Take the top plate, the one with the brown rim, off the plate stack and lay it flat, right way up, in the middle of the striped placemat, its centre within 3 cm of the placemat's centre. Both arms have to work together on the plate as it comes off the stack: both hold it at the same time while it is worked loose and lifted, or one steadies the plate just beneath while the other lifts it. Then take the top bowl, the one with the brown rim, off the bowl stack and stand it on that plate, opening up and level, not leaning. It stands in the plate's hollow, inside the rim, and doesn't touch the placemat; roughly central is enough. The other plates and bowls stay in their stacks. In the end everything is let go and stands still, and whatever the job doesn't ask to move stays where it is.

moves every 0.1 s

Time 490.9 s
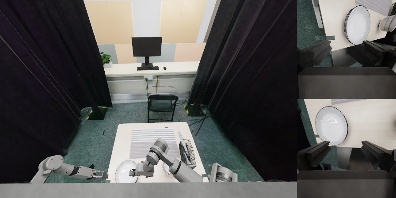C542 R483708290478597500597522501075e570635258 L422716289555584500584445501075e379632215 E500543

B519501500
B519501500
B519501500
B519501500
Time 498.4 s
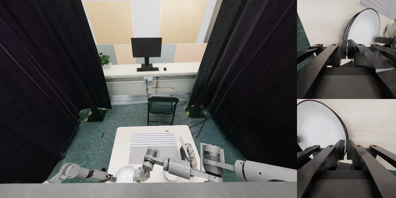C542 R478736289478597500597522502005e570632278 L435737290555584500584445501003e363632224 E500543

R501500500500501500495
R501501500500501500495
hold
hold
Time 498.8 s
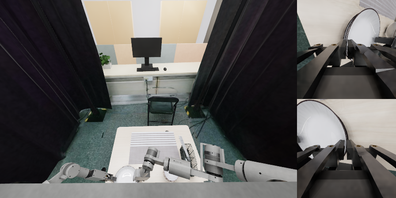C542 R478736289477597500597523502005e570632278 L435737290555584501584445501003e363632224 E500543

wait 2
R500487501 L501487500
R501474501 L501474501
R509473510 L507472508
R514474518 L513474516
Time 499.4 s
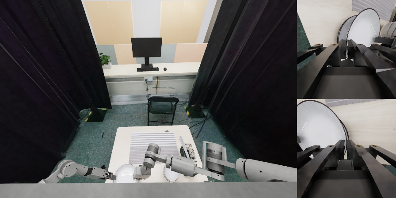C542 R480726291477597499597523501005e574633281 L437727292555584500584445501003e363632224 E500543

R513483516 L512483515
R510491512 L509491511
R508494509 L508493509
R508494510e507498514 L508493509500499500498
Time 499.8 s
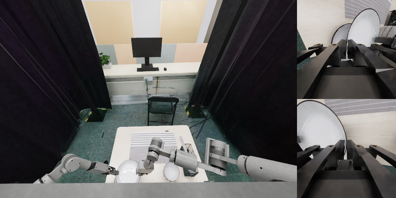C542 R484722296477597500597523501005e578633285 L441722297555584500584445501003e365634228 E500543

R508494510e508497515 L507493510
R509493511500499499495 L507493510e499503511
R508493510 L508493509e498503511
R506496507 L505496506
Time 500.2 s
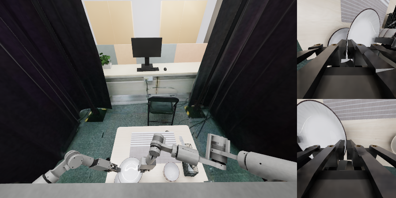C542 R487719300478598499597522502005e581633290 L444719301555584501584445502003e366635232 E500543

R507499507 L506498507
R508499510 L508499510
R509499511 L509499511
R510500511 L509499511
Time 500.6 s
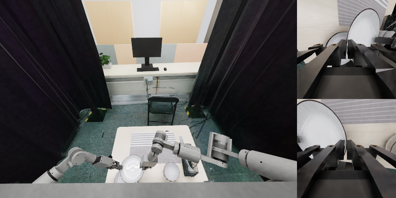C542 R490719304478597499597522502005e584632292 L447719305555584501584445502003e368636236 E500543

R510500511 L509499511
R510500511 L509499511
R510500512 L509499511e500502513
R507500509e508497510 L506499508e497501510
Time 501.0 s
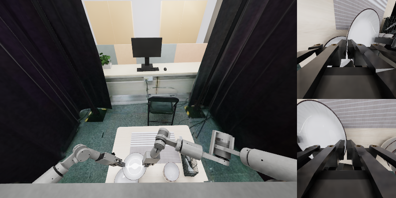C542 R494719308478597499597522502005e587632295 L451719309555584501584445502003e370638241 E500543

R507501508e508497509 L506500508500499500498
R508502510500499500495 L508502509
R509503511 L509503510
R509503511 L509502511
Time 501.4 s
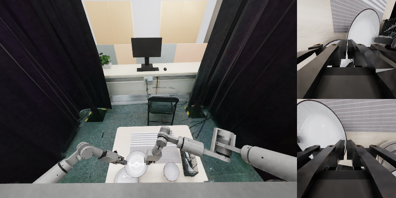C542 R497719312478598499597522503005e590631298 L454720313555584501584445502003e372639245 E500543

R509503511 L509502511
R509503511 L509502511e500501513
R509503511 L509502510e499501514
R507502509 L506502508
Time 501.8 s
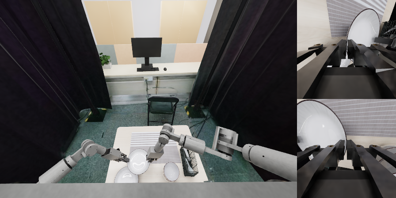C542 R501721317478598499597522503005e593631299 L458721317555584501584445503003e373639251 E500543

R507503508 L506502508
R508504510 L508503509
R509504511500499500495 L509503510
R509504511 L509503511500499500498
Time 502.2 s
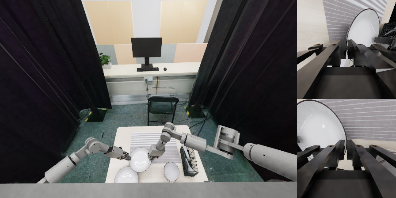C542 R504722321478597499597522503005e595631301 L461722321555584501584445503003e375640255 E500543

R510504511 L509503510
R509504510 L509503510e500500513
R509504511 L509503510e499499515
R507502509 L506502508
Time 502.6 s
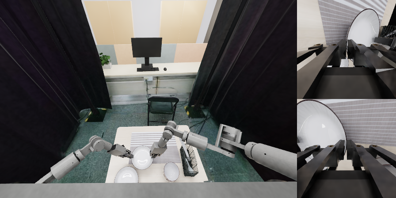C542 R507724325478598499597522504005e598630302 L465724325555584502584445503003e377640260 E500543

R507502508 L507502508
R508504510 L508503509
R509504511500499500495 L509503510
R509504511 L509503511
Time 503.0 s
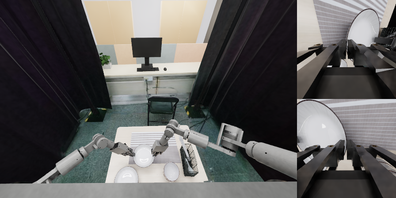C542 R511725329478597498597522504005e600630304 L468725329555584502584445504003e380640264 E500543

R509504511 L509503510500499500498e501499513
R508504511 L509503510e501498513
R508504511 L508503511
R507502508 L506502508
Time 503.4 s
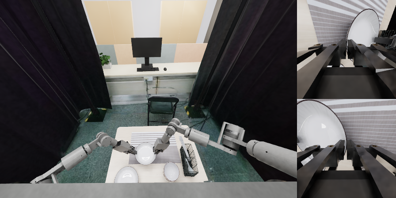C542 R514727334478597498597522505005e601629305 L471726333555584502584445504003e382640270 E500543

R507503508 L507503507
R508504509 L509503509
R509503511 L509503510
R509504511500499500495 L508503510e502497513
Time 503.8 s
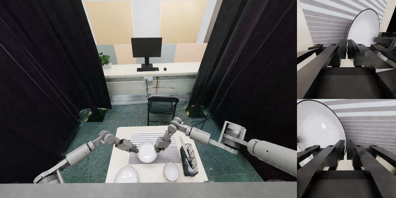C542 R518728337478598498597522505005e603629306 L475728337555584502584445504003e385639274 E500543

R509504511 L508503510e501497514
R509503511 L508503511
R509504511 L509503511501499500498
R507503508 L507502507
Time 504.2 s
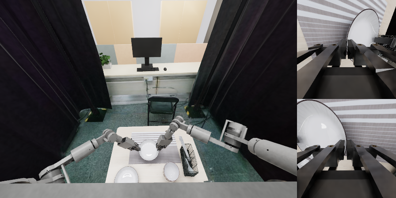C542 R521730342478597498597522506005e604628307 L478729341555584503584445505003e387638279 E500543

R507503508 L507503507
R508504510 L508504509e504495516
R508504511 L508504510e503495517
R508504510501499500495 L507503510
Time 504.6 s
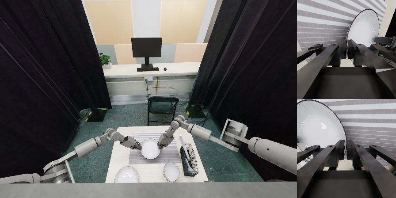C542 R524732345478598498597522506005e605627308 L481731345555584503584445505003e389636284 E500543

R508504509 L508503509
R507503508 L507503507
R506503507 L506502506
R505503506 L505502506
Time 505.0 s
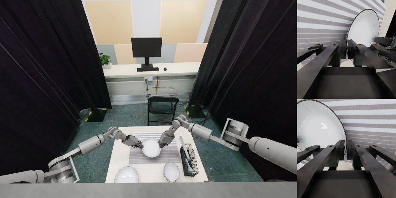C542 R527733349478598498597522506005e606627309 L484733348555584503584445505003e393635287 E500543

R505503506 L504503505
R504503506 L504503505e501496510
R504503505 L504503504e500495511
R504503504 L503503504
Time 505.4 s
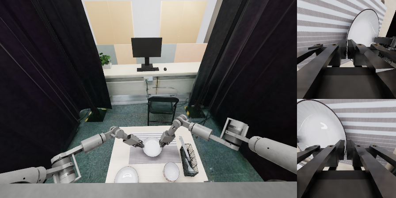C542 R529734351478598498597522506005e606626309 L486734350555584503584445505003e394634291 E500543

R503503504 L503502504
R502503504 L503502503
R502502503 L503502502
R503502503 L502502502
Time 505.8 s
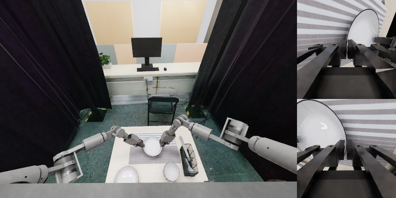C542 R529735352478598498597522506005e605626310 L486735351555584503584445505003e396633293 E500543

R503502503 L502502502
R502502503 L502502503e499496508
R502502503 L502501503e499496508
R502502503 L502501503
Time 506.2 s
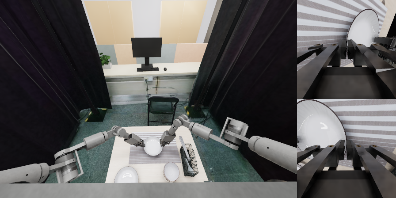C542 R530736353478598498597522506005e605626310 L487736352555584503584445505003e396632295 E500543

R502502503 L503502502
R503502503 L502502502
R503502503 L502502502
R502502503 L502502502
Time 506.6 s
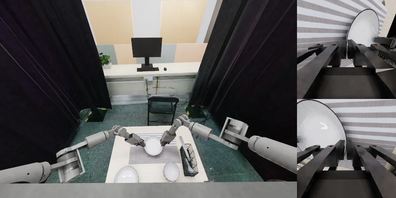C542 R531737354478598498597522506005e605626310 L488737353555584503583445505003e398631296 E500543

R502502502 L502501502
Le498497505
Le496498504
hold
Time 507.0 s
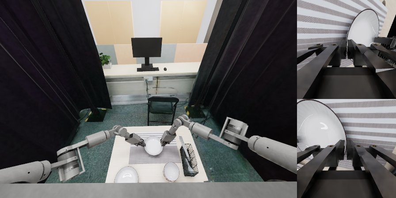C542 R532738354478598498597522506005e605626310 L489737353555584503584445505003e398630298 E500543

hold
hold
R500501501 L500502500
R500503501 L500503500
R500504501 L500503500
